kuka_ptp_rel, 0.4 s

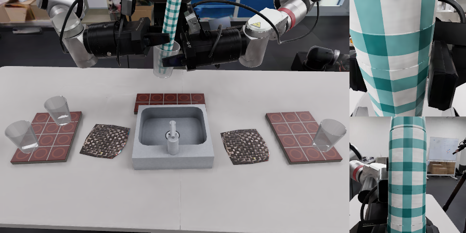R joints -14 -34 21 -109 52 -53 -10, 258 1 344, 9 99 14, 100 -10 2, 32. L joints -18 45 -33 -111 -53 -38 8, 256 -3 290, 13 -99 -9, -99 -14 2, 66. Camera 811 32 600, -72 -1 -69, -2 100 0

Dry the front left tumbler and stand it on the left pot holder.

R: PTP_REL {A1 -14.27, A2 -0.91, A3 3.42, A4 14.64, A5 -5.02, A6 -16.09, A7 3.27}
R: GRIP(0.0)
L: PTP_REL {A1 -11.64, A2 -1.46, A3 -1.44, A4 12.50, A5 3.04, A6 -17.92, A7 2.73}
L: GRIP(24.5)
